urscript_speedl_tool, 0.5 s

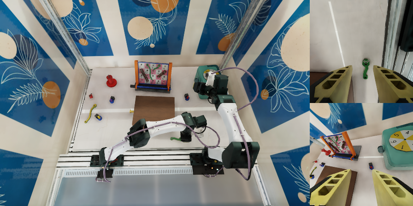R 258 717 530, -30 56 77, 94 33 13, 43. L 185 911 286, 12 99 2, -4 3 -100, 44. Camera 973, -1 87 50, 100 1 0

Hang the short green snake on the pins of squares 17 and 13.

speedl(in_tool([0.000, 0.000, 0.000, 0.00, 0.00, 0.00]), a=5) # right
rq_move(134) # right
speedl(in_tool([-0.014, 0.009, 0.049, -0.04, -0.09, 0.00]), a=5) # left
rq_move(131) # left
